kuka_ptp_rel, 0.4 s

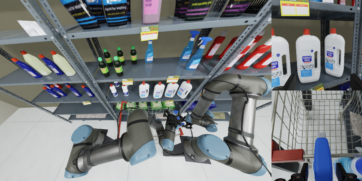R joints -106 -149 -141 3 121 -119, 252 -468 -517, -9 58 -81, 99 14 -1, 49. L joints -165 -154 -87 57 144 -4, 276 -287 -190, 93 -36 -3, -36 -93 0, 87. Camera -81 -12 479, 65 11 -75, 9 -99 -7

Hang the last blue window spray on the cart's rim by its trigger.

R: PTP_REL {A1 -3.87, A2 10.88, A3 -0.19, A4 -12.87, A5 -1.22, A6 -4.27}
R: GRIP(49.6)
L: GRIP(87.6)
